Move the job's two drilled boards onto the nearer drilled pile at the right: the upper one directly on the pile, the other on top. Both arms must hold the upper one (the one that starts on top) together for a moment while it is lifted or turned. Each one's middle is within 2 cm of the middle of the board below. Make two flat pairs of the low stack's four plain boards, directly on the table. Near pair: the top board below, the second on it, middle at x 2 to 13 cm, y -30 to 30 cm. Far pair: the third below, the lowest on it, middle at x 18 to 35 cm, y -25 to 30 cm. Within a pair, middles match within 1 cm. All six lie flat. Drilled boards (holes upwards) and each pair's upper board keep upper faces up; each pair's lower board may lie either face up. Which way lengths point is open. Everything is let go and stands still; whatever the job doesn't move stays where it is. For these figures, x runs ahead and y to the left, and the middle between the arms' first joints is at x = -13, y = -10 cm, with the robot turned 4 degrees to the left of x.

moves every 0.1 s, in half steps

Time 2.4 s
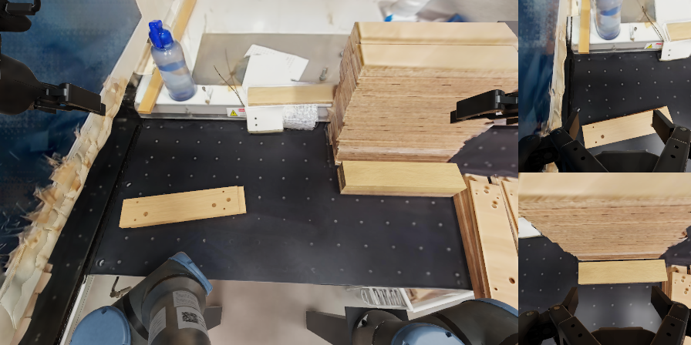C561 R596582323504588548600499494088 L418581330502587549600501494087

L496512498498504504460
L492522496496508508460
L488532493495510512460
L488530495495510512460
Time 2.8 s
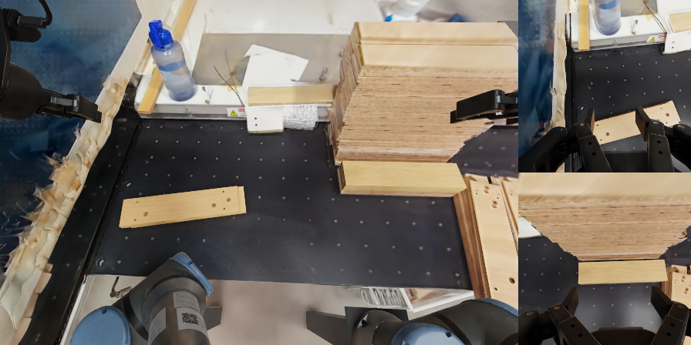C561 R596582323504588548600499494088 L416585329500588547599505490050

L488532495495512512460
L488530495493512512460
L488532493493512512466
L488530493493510510483
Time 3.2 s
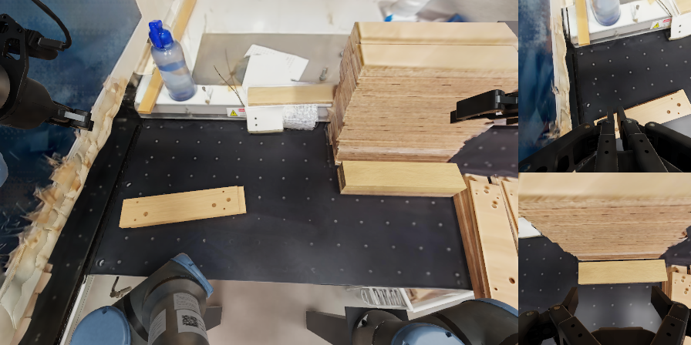C561 R596582323504588548600499494088 L414591328497590544598512482003

L490532493493512510493
L488530495493512510500
L488532495493512512500
L488532495495510510500
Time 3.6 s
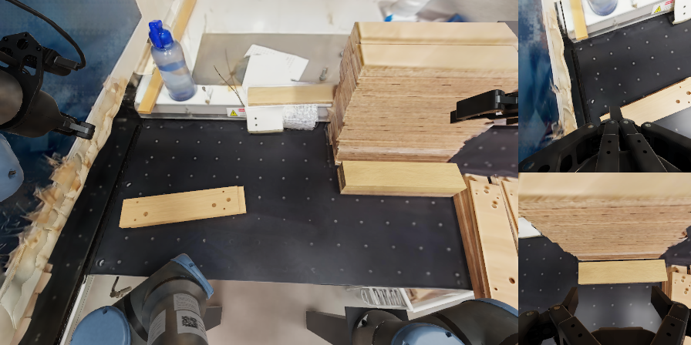C561 R596582323504588548600499494088 L412596327494591541595517475000

L490532493495510510500
L488530493493512510500
L488530493493512512500
L488532495493512510500
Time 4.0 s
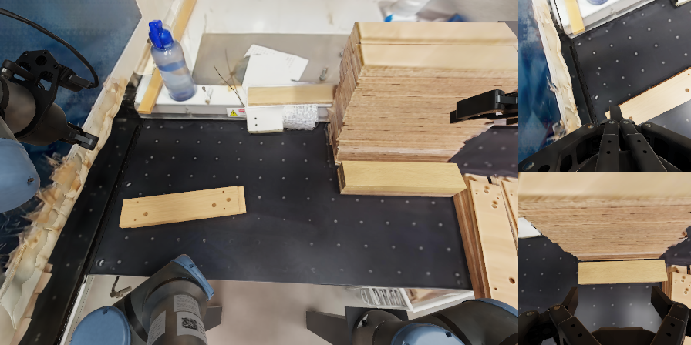C561 R596582323504588548600499494088 L410602326491592538592522467000

L488532493493512510500
L488530493493512510500
L488530493491512510500
L490532495491510510500
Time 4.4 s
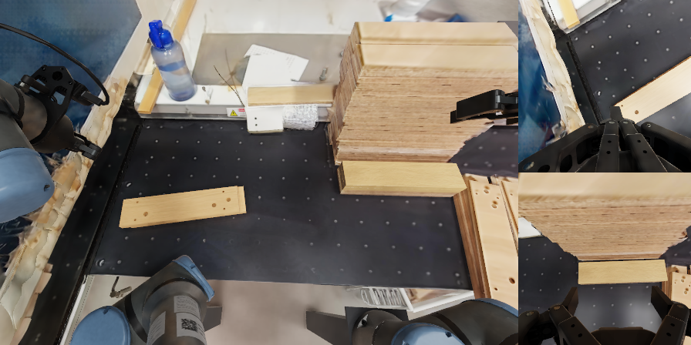C561 R596582323504588548600499494088 L408606325489593535588526460000

L488532495491512510500
L488532495493512510500
L488530493493512510500
L488530493494510508500
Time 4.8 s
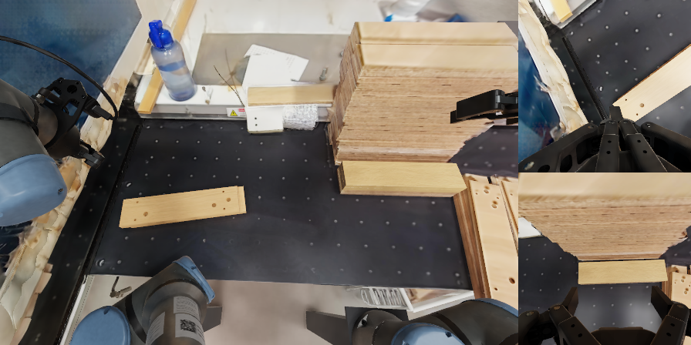C561 R596582323504588548600499494088 L406613324485594531583529452000

L488532493492512508500
L488532495492512508500
L488532495491512510500
L490530493491512510500
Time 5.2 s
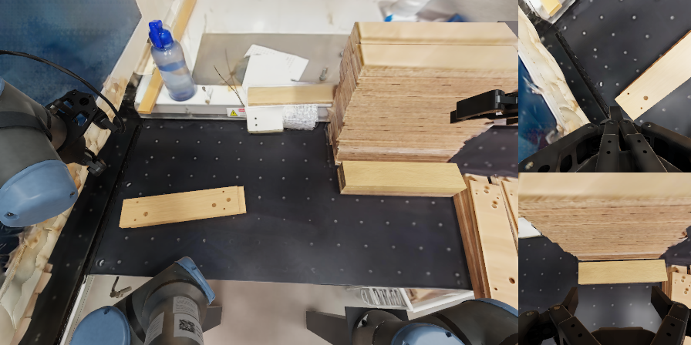C561 R596582323504588548600499494088 L404618323482594528577531445000

L488532493491512510500
L488532493492512508500
L488532495492512508500
L490530493492512508500
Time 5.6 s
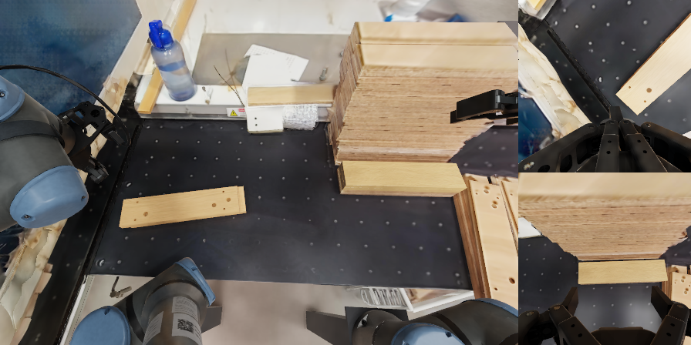C561 R596582323504588548600499494088 L402624322479595524571531437000

L490530493492512508500
L488532493492512508500
L488532495492512508500
L488532495492512508500
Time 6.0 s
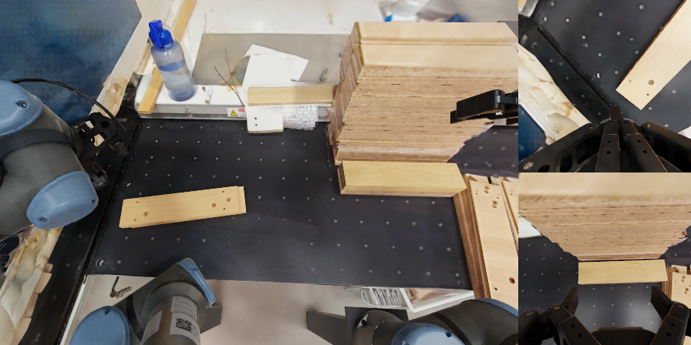C561 R596582323504588548600499494088 L400629321477595521565531430000

L490530493492512508500
L488532493490512507500
L488530493490512507500
L488532493490512505500
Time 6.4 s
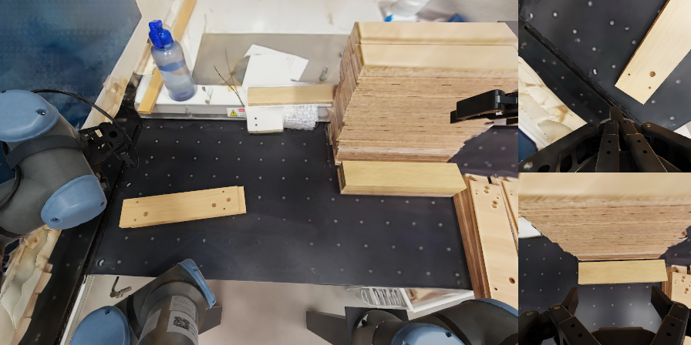C561 R596582323504588548600499494088 L398635320474595517558530424000

L490530493492512506500
L490532493492512506500
L488530493490512507500
L488532493490512507500
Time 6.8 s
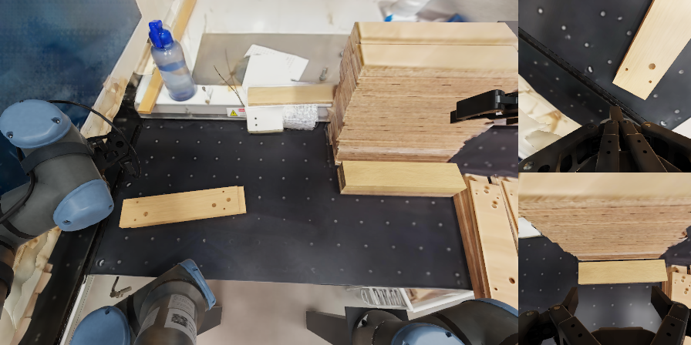C561 R596582323504588548600499494088 L396640319471595514551527418000

L488530495490512505500
L488532493490512505500
L488530493490512505500
L488532493490512505500
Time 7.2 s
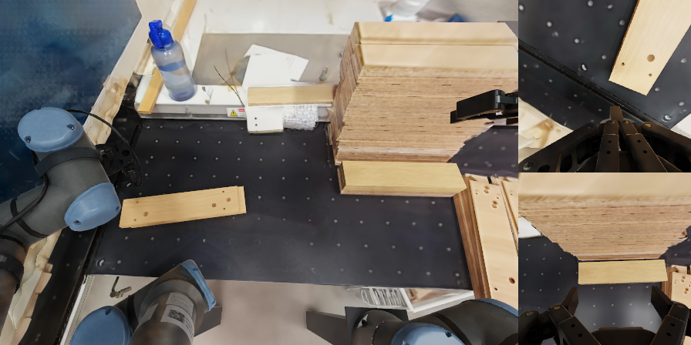C561 R596582323504588548600499494088 L394646318469594510543524413000

L490530495490512505500
L490532493490512505500
L490530493490512505500
L488530493490512505500
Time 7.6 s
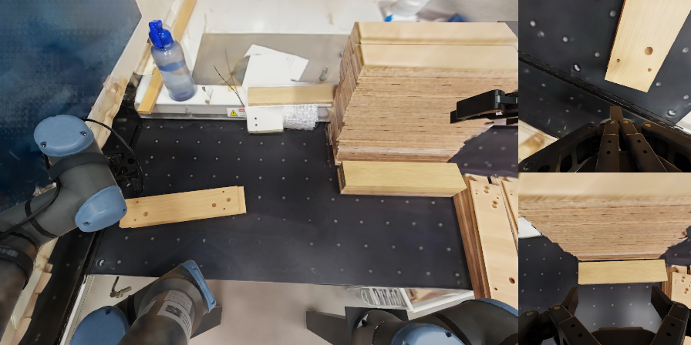C561 R596582323504588548600499494088 L392651317466594506536519409000

L488530493490512505500
L488532493490512505500
L490530493490510503500
L490528493490510503500
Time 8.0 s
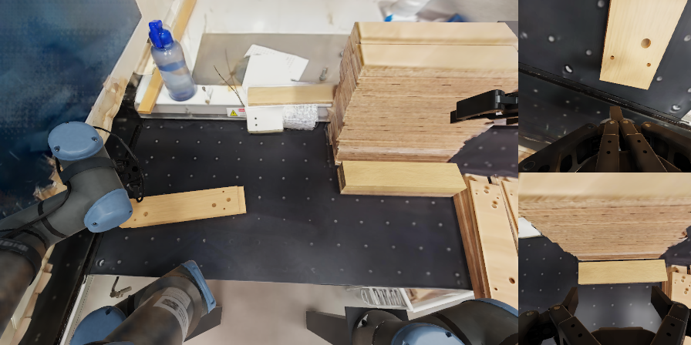C561 R596582323504588548600499494088 L390656316464593503529514405000

L490526493490510503500
L492522496492508504500
L494518498494508504500
L494518496494506504500
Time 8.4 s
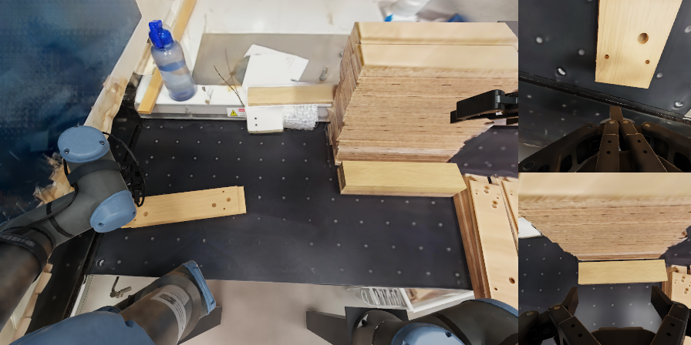C561 R596582323504588548600499494088 L388660315462592500523510403000

L494518496494508502500
L494518496494506502500
L494514498494506502500
L496512498494504502500
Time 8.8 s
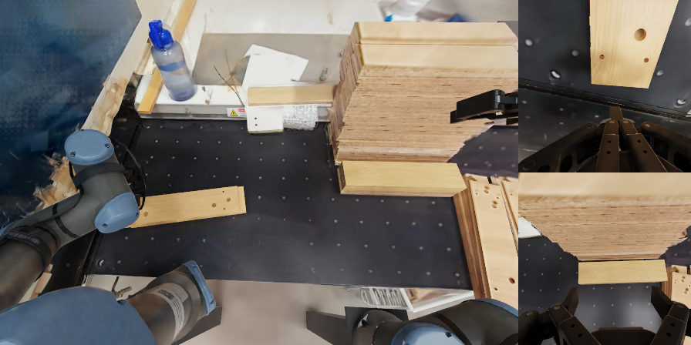C561 R596582323504588548600499494088 L387663314461592498520506402000

L496510498496504502500
L496510500498504502500
L496510498496504502500
L496510498
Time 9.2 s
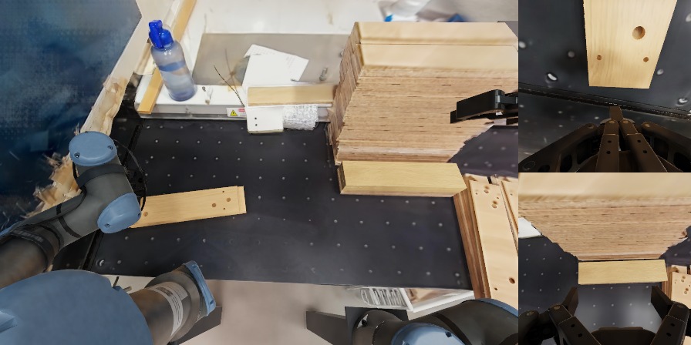C561 R596582323504588548600499494088 L387665314460591497517505402000

L496508498496502502500
L496506500
L498506498498504500500
L498506498
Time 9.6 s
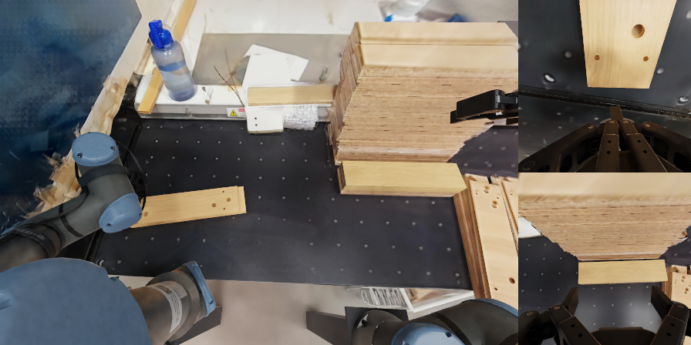C561 R596582323504588548600499494088 L386666314459591496516503401000

L498506498498502500500
L498506498498502502500
L498506498
L498506498
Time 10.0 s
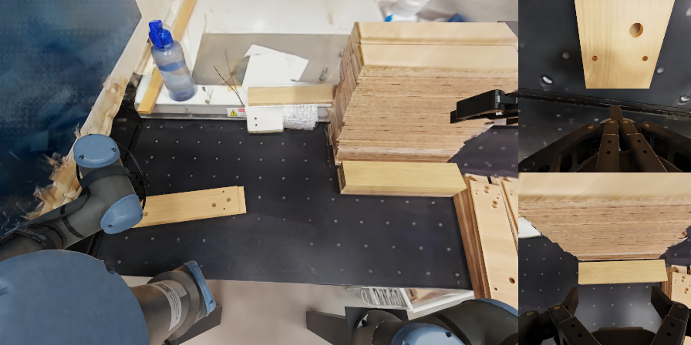C561 R596582323504588548600499494088 L386667314459591496514502401000

L498506498498502500500
L498506498
L498504500496502502500
L498504500
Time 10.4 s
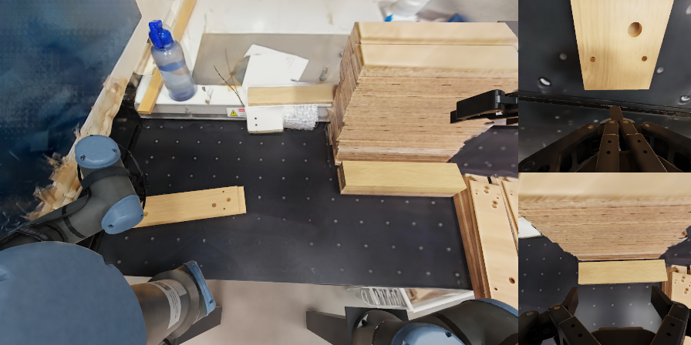C561 R596582323504588548600499494088 L385668313458591495513501401000

L498504500
L498504500
hold
hold
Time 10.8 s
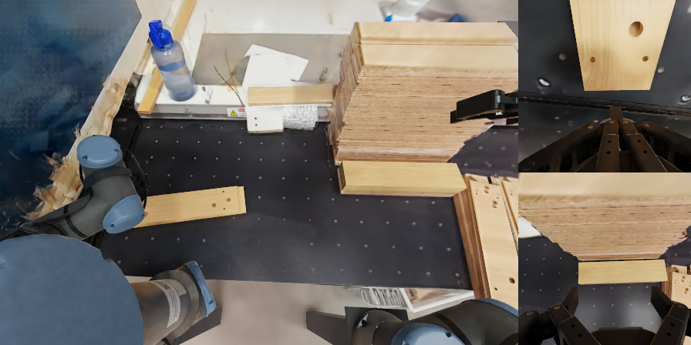C561 R596582323504588548600499494088 L385669313458591495513500401000

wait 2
L500506498498502500500
L502510496
L502514496
L502512496
L502510498
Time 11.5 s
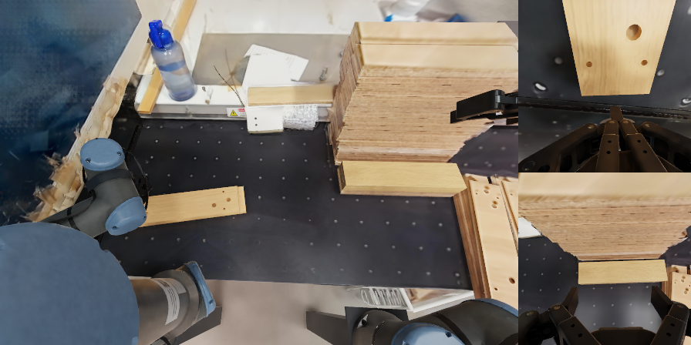C561 R596582323504588548600499494088 L386671313458591494512500401000

L502510498
L500510498
L500510498
L500508498
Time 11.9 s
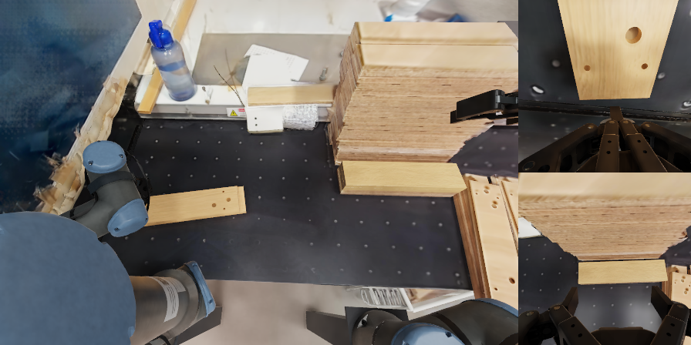C561 R596582323504588548600499494088 L386672312458591494512500401000

L500506500
L500506500
L500506500
L500506498
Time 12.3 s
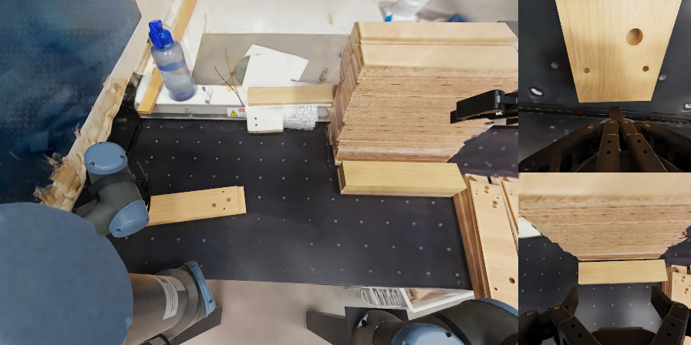C561 R596582323504588548600499494088 L386674312458591494512500401000

L500506498
hold
L500504500
L500504500
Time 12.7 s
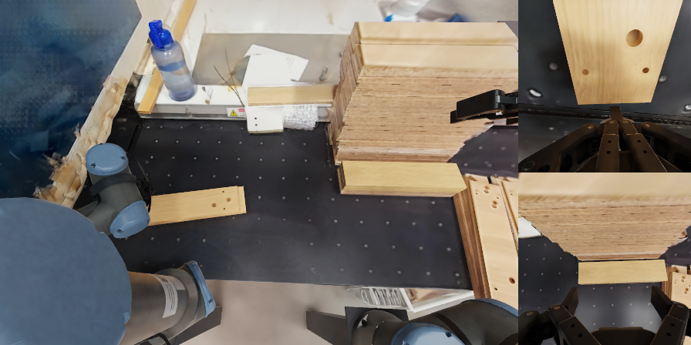C561 R596582323504588548600499494088 L386675312458591494512500401000

L500506500
L500506500
L500506500
L500506500
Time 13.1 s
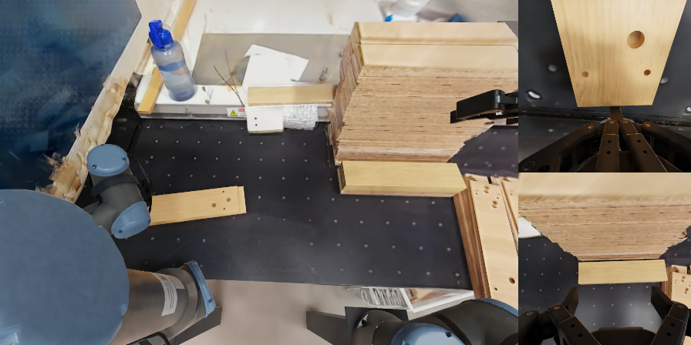C561 R596582323504588548600499494088 L386676312458591494512500401000

L500504500
hold
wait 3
L506500500
L512500501
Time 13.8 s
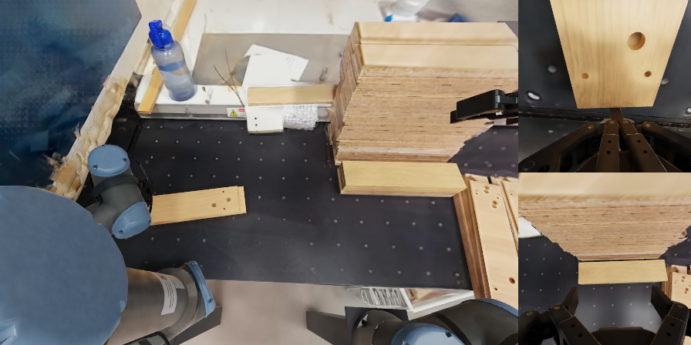C561 R596582323504588548600499494088 L386676312458591494512500401000

L518500501
L518500501
L518500501
L518500503
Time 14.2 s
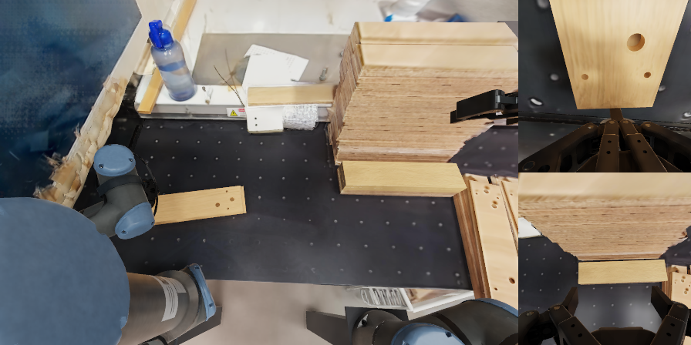C561 R596582323504588548600499494088 L389676312458591494512500401000

L518498503
L518498503
L516498503
L516498503
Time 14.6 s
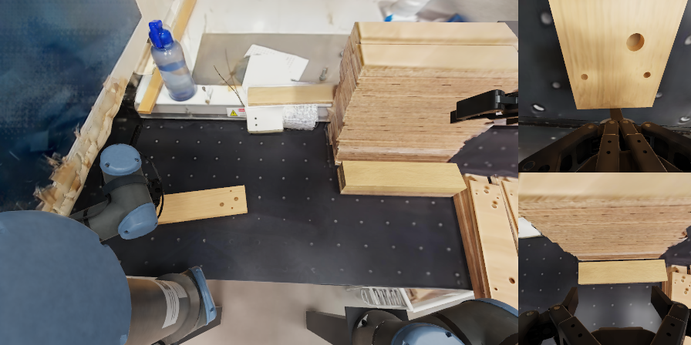C561 R596582323504588548600499494088 L392676313458591494512499401000

L516498503
L516498505
L518498505
L516498505
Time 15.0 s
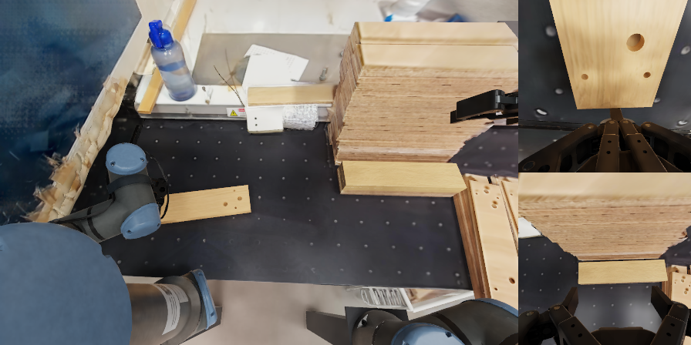C561 R596582323504588548600499494088 L396676313458591494512499401000

L512498503
L504498502
hold
L494498502500502498500
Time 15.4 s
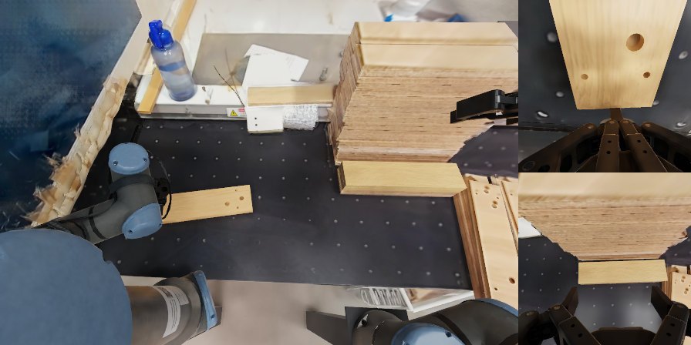C561 R596582323504588548600499494088 L397676313458591494512499401000

L490500501
L488500501502500496500
L490500501
L490500499
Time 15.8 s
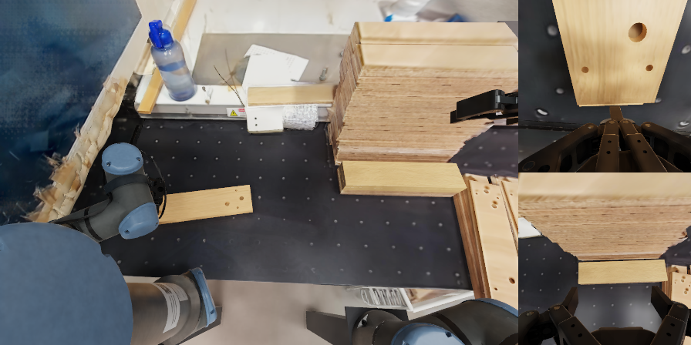C561 R596582323504588548600499494088 L395676313460591495512500401000

L492500502
L494500502500500498500
L494500502
L494500502
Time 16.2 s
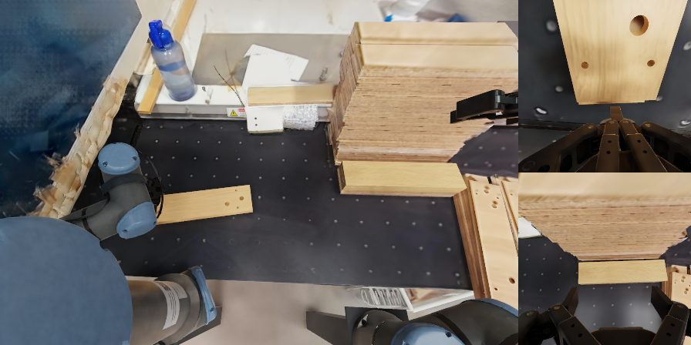C561 R596582323504588548600499494088 L394676313461592495512500401000

L494500502
L494500502500500498500
L494500502
L494500502
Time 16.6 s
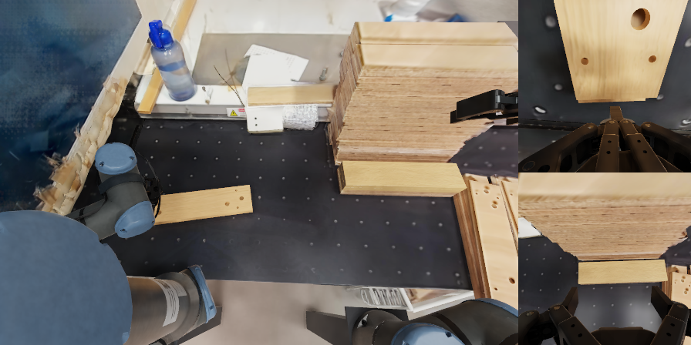C561 R596582323504588548600499494088 L393676313461592495512499401000

L494498502
L492498502
L494498502500500498500
L494500502
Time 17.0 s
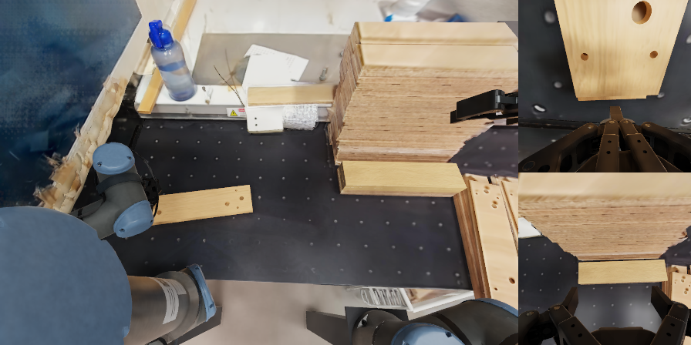C561 R596582323504588548600499494088 L392676313462592495512499401000

L494500502
L494500502502500498500
L496500502
hold
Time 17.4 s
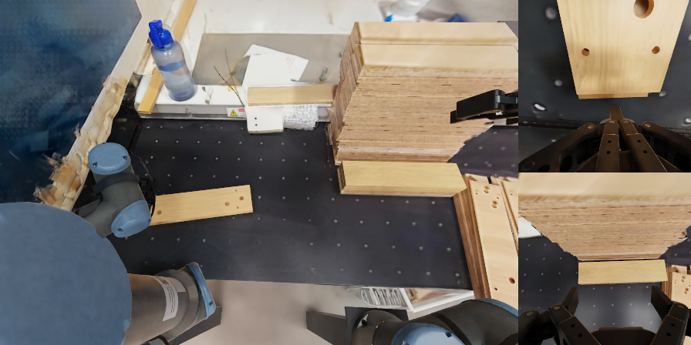C561 R596582323504588548600499494088 L391676313463593495512500401000

hold
hold
L500504500
L500508500
L500510498
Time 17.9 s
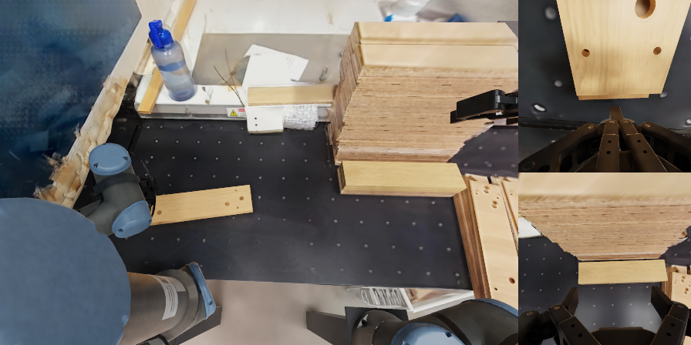C561 R596582323504588548600499494088 L391677313463593495512500401000

L500510498
L500508498
L500510500
L500508500
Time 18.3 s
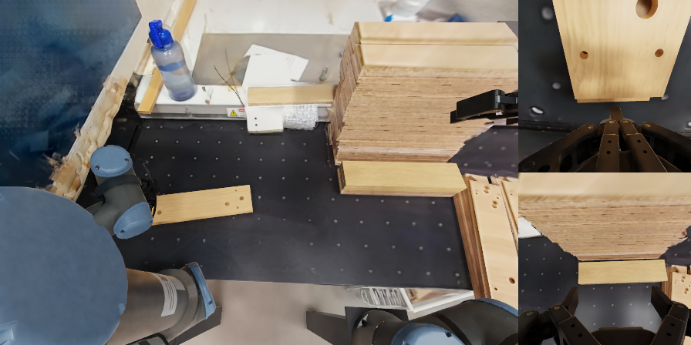C561 R596582323504588548600499494088 L391679313463593495512500401000

L500506500
L500504500
L500504500
L500506500
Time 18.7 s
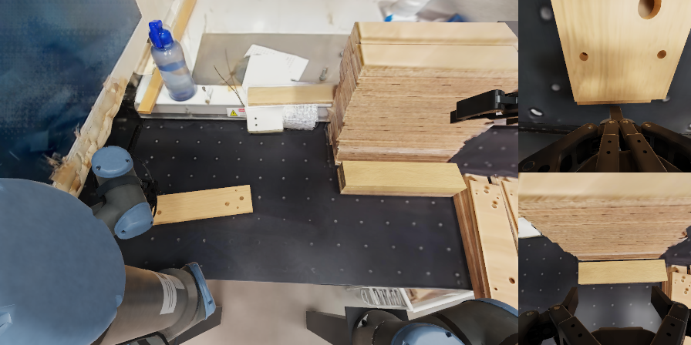C561 R596582323504588548600499494088 L391679313463593495512500401000

L500506498
L500506498
L500506498
L498506500
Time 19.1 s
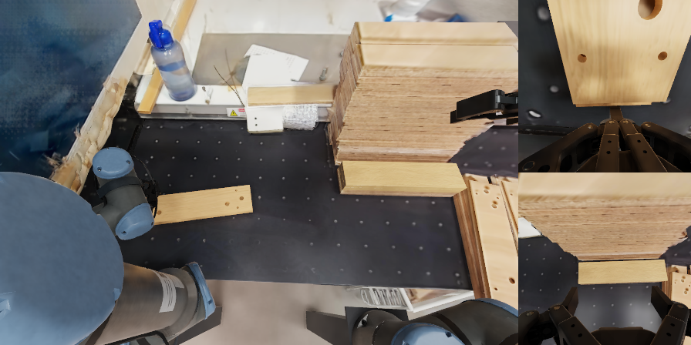C561 R596582323504588548600499494088 L390680313463593495512500401000

L498508500
L500506500
L500506500
L500504500
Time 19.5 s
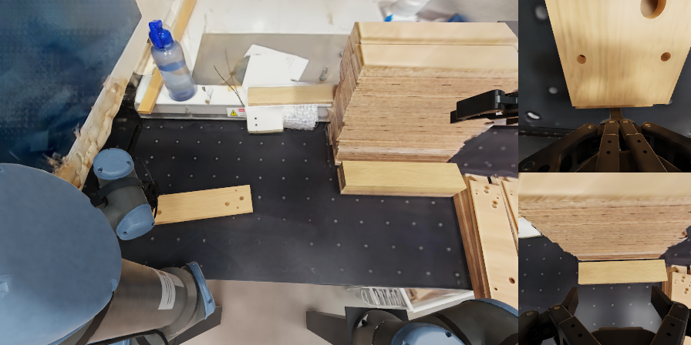C561 R596582323504588548600499494088 L390681313463593495512500401000

L500504500
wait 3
L504500500
L506500500
L516500505500500498500
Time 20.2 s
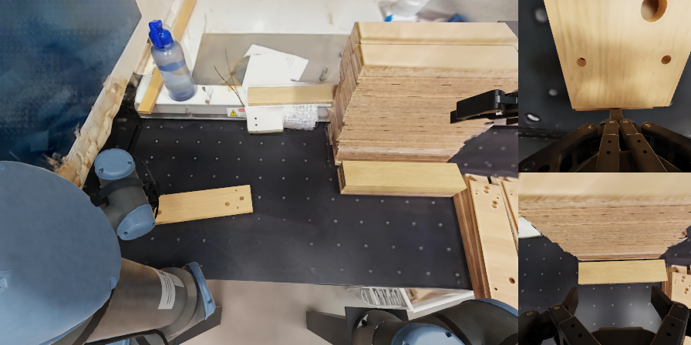C561 R596582323504588548600499494088 L391682313463593495512500401000

L522500509500502494500
L529500516500504492500
L529500518500504492500
L529498520500504492500
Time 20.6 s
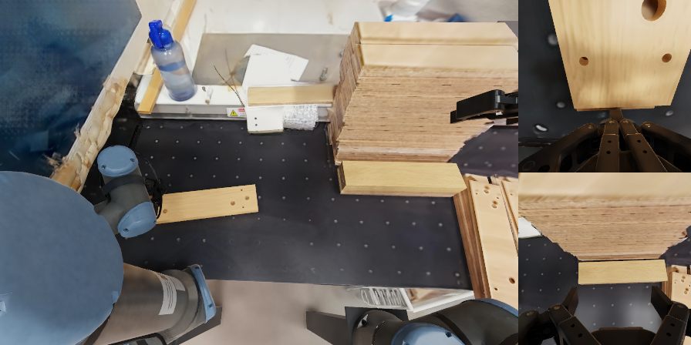C561 R596582323504588548600499494088 L396682316467594496510499401000

L527498519502504492500
L527498521503504490500
L527500521503506490500
L525498523501506490500
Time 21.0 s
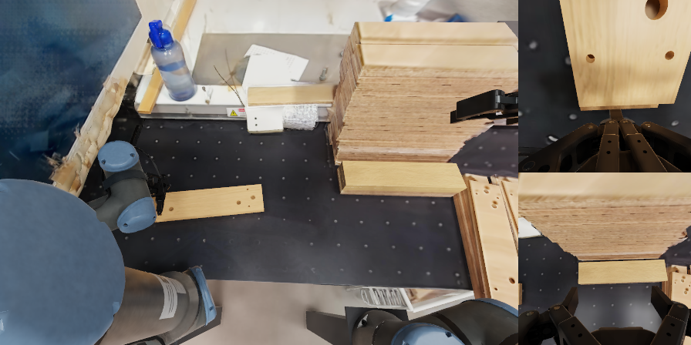C561 R596582323504588548600499494088 L400682319472596498508500400000

L525500523501506490500
L525500525501506490500
L525500523501506490500
L525500523501508490500
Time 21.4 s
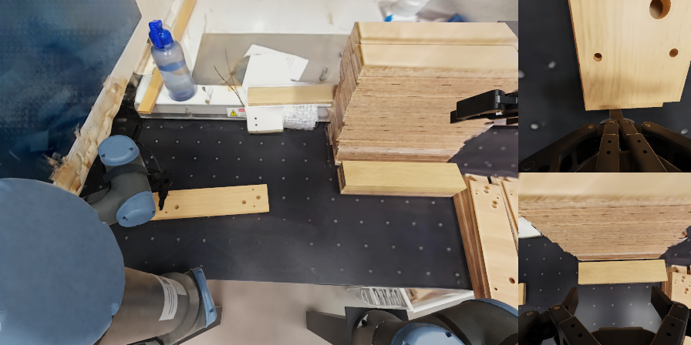C561 R596582323504588548600499494088 L405682323479598499503500400000

L525500523501506490500
L525500523501508490500
L525498523499506490500
L527500523499508490500
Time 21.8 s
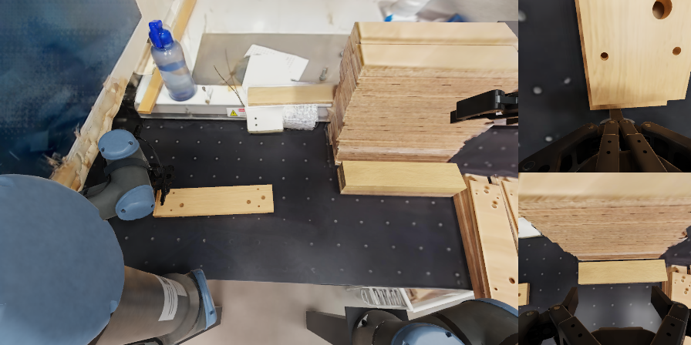C561 R596582323504588548600499494088 L409682327485599500499500400000

L527500523501506490500
L527500521501506490500
L525500521501506490500
L527500521498508492500
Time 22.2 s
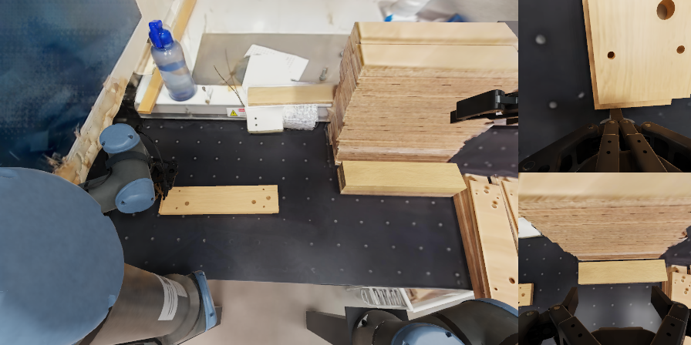C561 R596582323504588548600499494088 L414682331491600500495500400000

L527500521498508492500
L527500521498506492500
L527500521500506492500
L527500519500506494500
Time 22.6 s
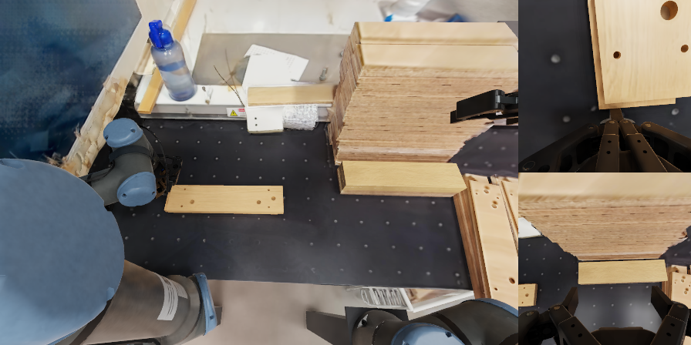C561 R596582323504588548600499494088 L419682335496600500491500400000

L527500519500508494500
L527500519498506492500
L527500519498508492500
L517500513498504496500
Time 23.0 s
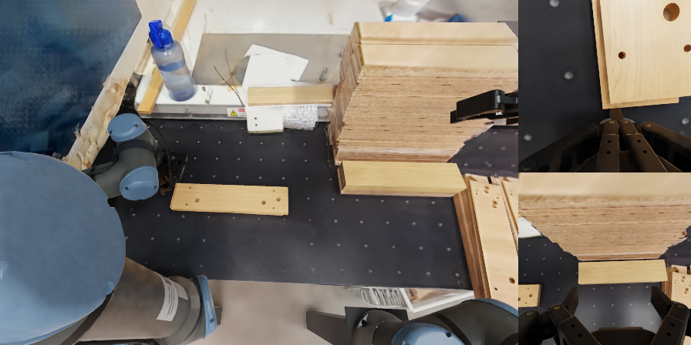C561 R596582323504588548600499494088 L424682338500600500487500401000

L517500513500504496500
L519500513500504496500
L519500513500504496500
L517500511498504496500
